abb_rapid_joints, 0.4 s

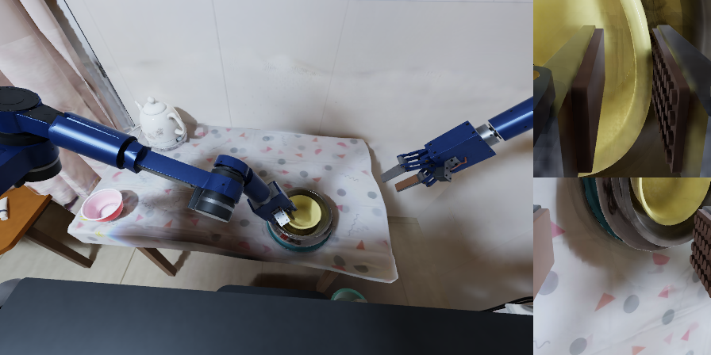R joints 2 1 -119 -47 -57 33, 381 -275 228, 0 58 -82, 1 82 58, 49. L joints 10 75 -99 -58 53 42, 360 -32 60, 21 -37 -90, -44 79 -43, 16. Torso joints 30. Base. Head 4 51. Camera 21 6 671, 62 5 -78, 7 -100 0
T_ROB_R: MoveAbsJ [2.2,1.4,-119.0,-46.9,-57.3,33.0], vmax, fine, tool0;
T_ROB_R: g_MoveTo 48.8;
T_ROB_L: MoveAbsJ [9.6,75.4,-99.1,-58.2,53.5,42.2], vmax, fine, tool0;
T_ROB_L: g_MoveTo 16.0;
Set_torso [30.1];
Set_base [0.0,0.0,0.0];
Set_head [4.0,50.9];

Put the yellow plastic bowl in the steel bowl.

T_ROB_R: g_MoveTo 50.2;
T_ROB_L: MoveAbsJ [7.0,73.0,-102.3,-60.4,54.1,41.5], vmax, fine, tool0;
T_ROB_L: g_MoveTo 17.2;
Set_head [3.9,50.8];
